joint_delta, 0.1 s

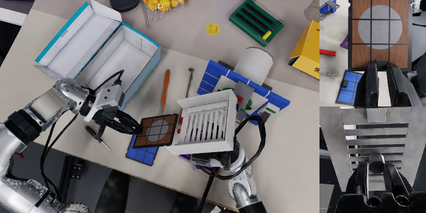R joints -38 -44 46 0 -73 19 -64, 284 -41 230, 14 65 75, -94 -16 31, 18. L joints -104 96 -104 -7 -88 14 -70, 239 115 163, 0 -90 -43, -93 -15 32, 11. Camera 140 12 807, 25 11 -96, 39 -92 0

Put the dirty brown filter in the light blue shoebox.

R500500500500500500501482 L473499499523512575519489
